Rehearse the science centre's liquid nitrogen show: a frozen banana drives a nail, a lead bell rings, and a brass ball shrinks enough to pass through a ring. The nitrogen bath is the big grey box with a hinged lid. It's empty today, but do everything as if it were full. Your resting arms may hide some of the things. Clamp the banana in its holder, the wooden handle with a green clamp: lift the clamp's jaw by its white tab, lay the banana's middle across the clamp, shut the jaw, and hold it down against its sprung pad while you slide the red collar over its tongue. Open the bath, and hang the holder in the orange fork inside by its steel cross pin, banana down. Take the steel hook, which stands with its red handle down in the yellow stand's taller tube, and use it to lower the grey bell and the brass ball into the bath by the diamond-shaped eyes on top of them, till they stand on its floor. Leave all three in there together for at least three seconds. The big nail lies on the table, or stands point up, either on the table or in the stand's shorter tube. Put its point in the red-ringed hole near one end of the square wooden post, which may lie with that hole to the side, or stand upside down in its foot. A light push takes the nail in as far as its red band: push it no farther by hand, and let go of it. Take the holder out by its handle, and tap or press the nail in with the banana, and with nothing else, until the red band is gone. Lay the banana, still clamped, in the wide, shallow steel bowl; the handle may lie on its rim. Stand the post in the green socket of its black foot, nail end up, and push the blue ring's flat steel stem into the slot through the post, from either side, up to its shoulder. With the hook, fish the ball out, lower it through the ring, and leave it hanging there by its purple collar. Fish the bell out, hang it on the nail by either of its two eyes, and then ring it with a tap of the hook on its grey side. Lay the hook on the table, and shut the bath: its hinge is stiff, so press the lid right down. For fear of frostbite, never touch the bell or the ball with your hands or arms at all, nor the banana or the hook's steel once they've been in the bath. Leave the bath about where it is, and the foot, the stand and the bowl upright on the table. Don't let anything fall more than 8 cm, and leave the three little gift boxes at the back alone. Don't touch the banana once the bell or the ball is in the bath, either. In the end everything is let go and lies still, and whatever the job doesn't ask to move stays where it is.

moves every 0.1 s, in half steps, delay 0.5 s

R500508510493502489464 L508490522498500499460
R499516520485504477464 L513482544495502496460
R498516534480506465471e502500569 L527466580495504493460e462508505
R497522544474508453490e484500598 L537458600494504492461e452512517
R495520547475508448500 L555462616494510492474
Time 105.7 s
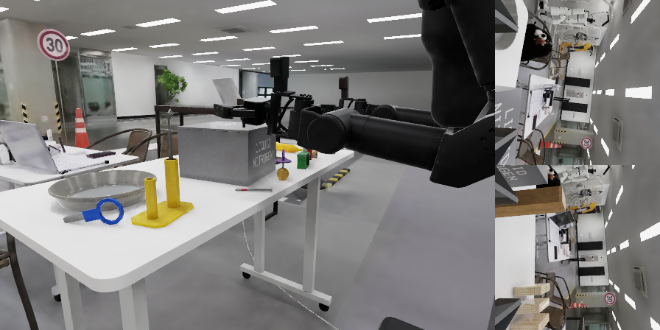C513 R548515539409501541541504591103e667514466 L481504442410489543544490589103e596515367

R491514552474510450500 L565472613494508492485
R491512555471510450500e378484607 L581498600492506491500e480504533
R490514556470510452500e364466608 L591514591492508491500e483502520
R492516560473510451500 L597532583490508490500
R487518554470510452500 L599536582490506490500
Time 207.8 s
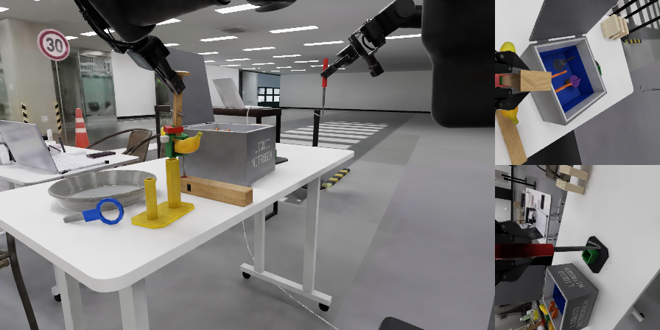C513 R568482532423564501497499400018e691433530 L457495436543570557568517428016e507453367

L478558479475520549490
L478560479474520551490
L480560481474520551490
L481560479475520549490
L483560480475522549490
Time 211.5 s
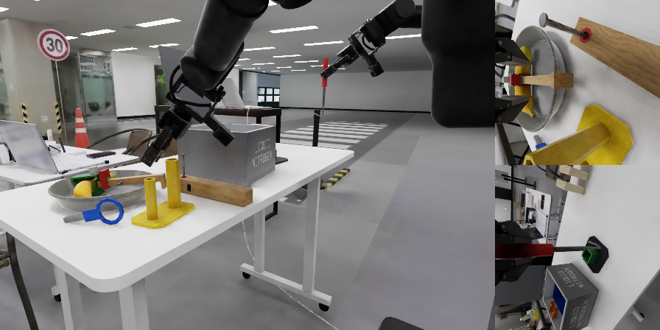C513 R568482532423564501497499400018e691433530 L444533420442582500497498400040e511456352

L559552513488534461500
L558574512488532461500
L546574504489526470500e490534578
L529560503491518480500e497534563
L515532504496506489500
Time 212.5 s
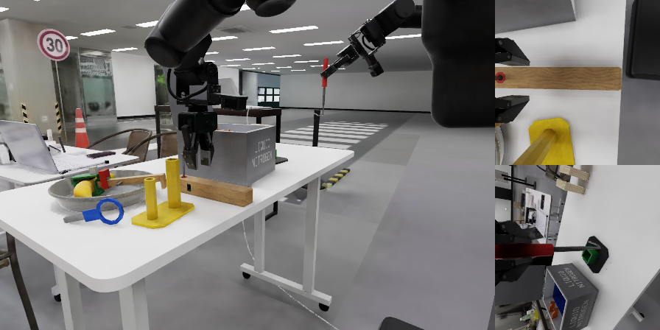C513 R568482532423564501497499400018e691433530 L471542426500600500446500416040e507455372

L496538505502500501515
L500552503500500500510
L500556503
L501548498
L503540497
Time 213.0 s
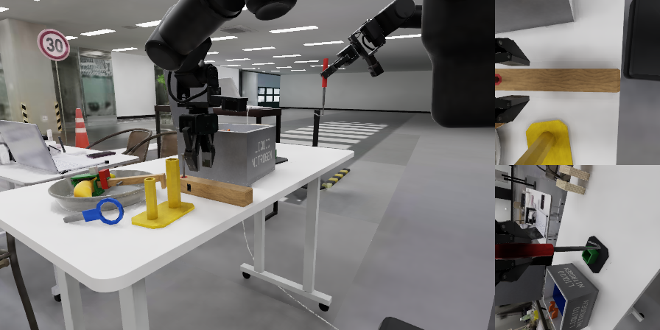C513 R568482532423564501497499400018e691433530 L470544426499600500446500416048e507457374

L501522498
L501508498
hold
hold
L500500500500500500468
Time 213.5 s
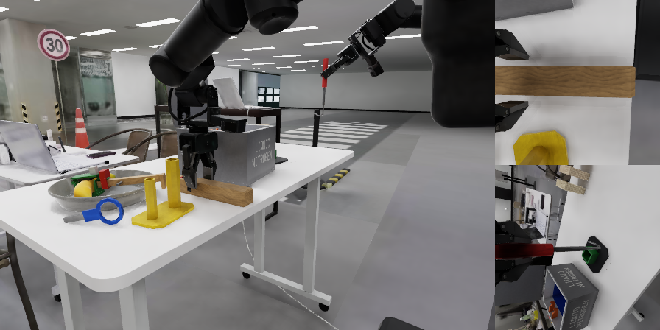C513 R568482532423564501497499400018e691433530 L470555427499600501446500416054e508460377

L500500500500500500468
L500500500500500500478
L500500500500500500487
L500500500500500500487
L500500500500500500487
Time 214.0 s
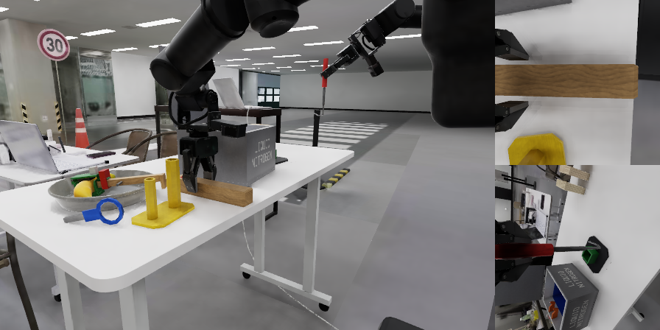C513 R568482532423564501497499400018e691433530 L470556427500600500446500416045e508461378

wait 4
L500474500
L500448500
L504406511506500508490
L511382522510502513490
L520370535516504518490
L527372543519504521490
L533372545521504525490
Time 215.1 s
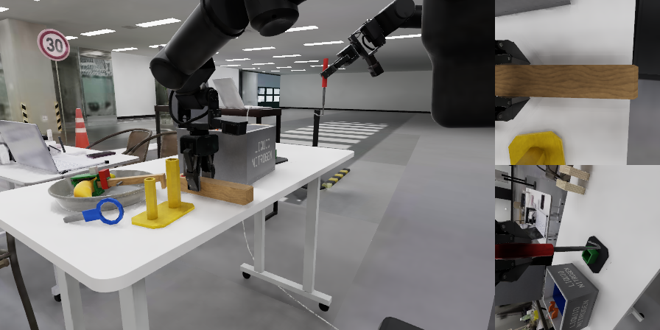C513 R568482532423564501497499400018e691433530 L471552426500600500447500415036e508459374

L533374548520504527490
L539380563521504528490
L540388574523504529490e504494485
L547410591523506529490e498506509
L551430605524506530490
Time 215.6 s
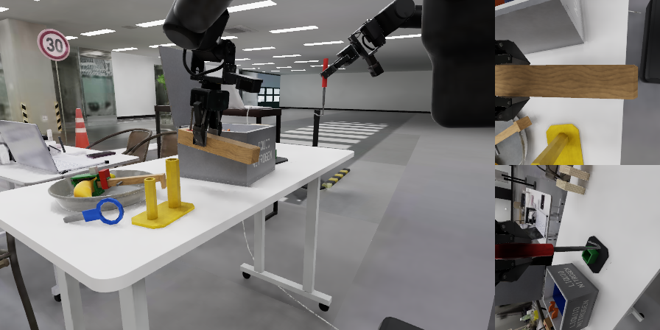C513 R568482532423564501497499400018e691433530 L477519435481597513446500416036e508450359

L556450614523506529490
L557456617521504528490
L557462617521504528490
L557464620521506528490
L557468617520506527490
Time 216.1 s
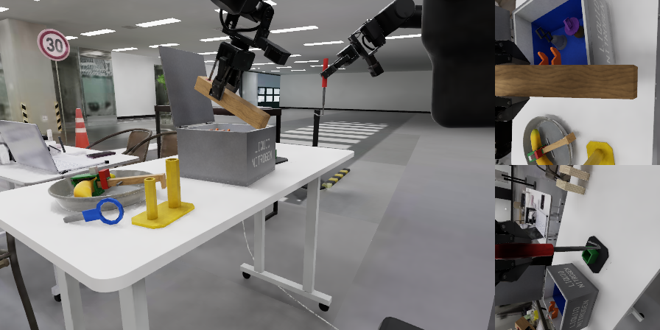C513 R568482532423564501497499400018e691433530 L487496456457585531444502417036e508449360

L555468618520504527490e507534607
L552472619520504527490e518536611
L554478620522504526490
L551496617526502532490
L552516616526504537490
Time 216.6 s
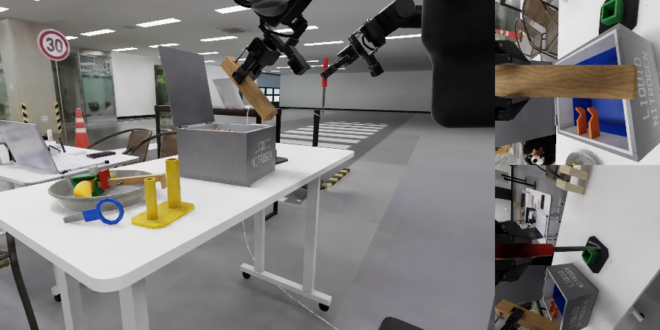C513 R568482532423564501497499400018e691433530 L499486487438563547441501419036e508454381

L547562594527504540490
L538594573528504541490
L528620544520502532490
L520614529514502524490
L509588515507500514490
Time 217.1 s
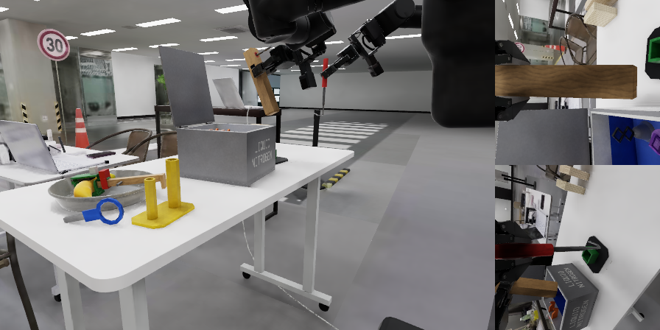C513 R568482532423564501497499400018e691433530 L511483517425528560438502421036e516465405

L505570504503500505490e541554500
L502532501e525534495
L497516497
L499494502
L499494502
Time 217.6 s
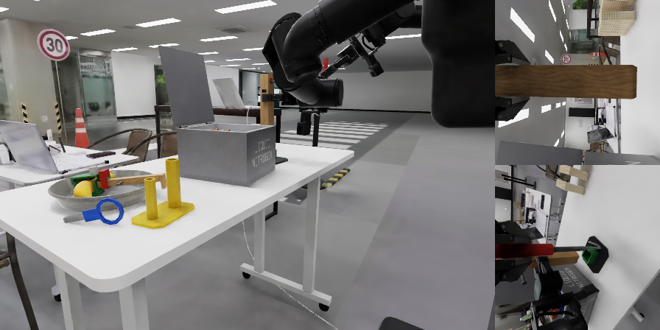C513 R568482532423564501497499400018e691433530 L517505527423501564436499423036e527480415

L502494501
L502494501
L502496501
hold
hold
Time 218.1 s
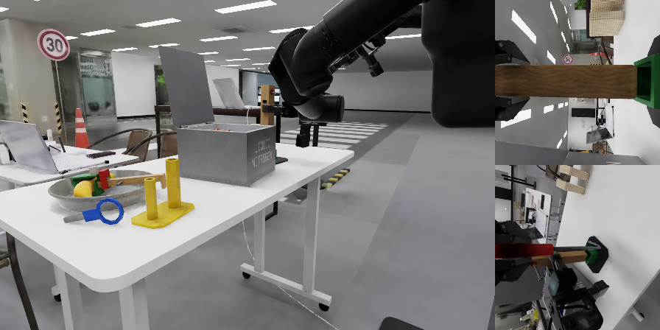C513 R568482532423564501497499400018e691433530 L517510527423499564436499423036e531485415

hold
L501506498
L501512498498498499490
L500518497
L500518497
L501516496
L503516500
L500516500
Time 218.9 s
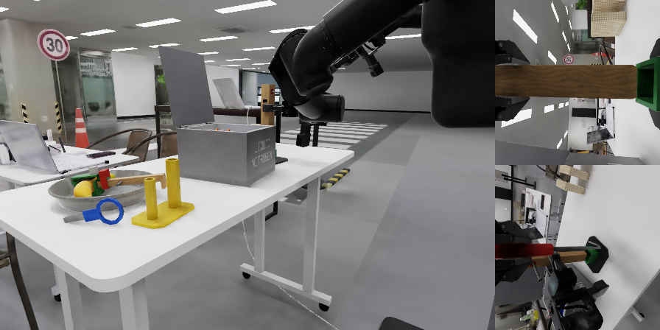C513 R568482532423564501497499400018e691433530 L517510527423499564436500423036e532485415

L500518500
L500518500e514518496
L500518500e515520494
L498520499
L500518500
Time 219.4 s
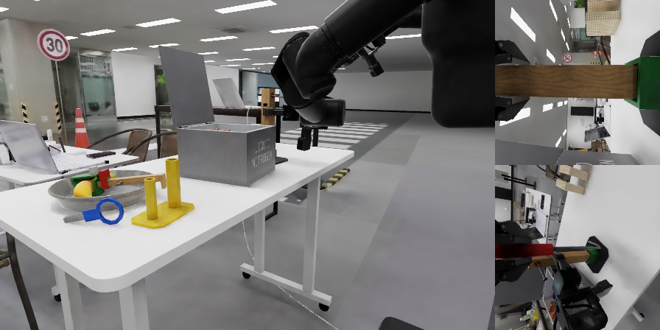C513 R568482532423564501497499400018e691433530 L517514526422500563437500422036e534488415

L500518500
L500514500
L500514500
L500516500
L500518500
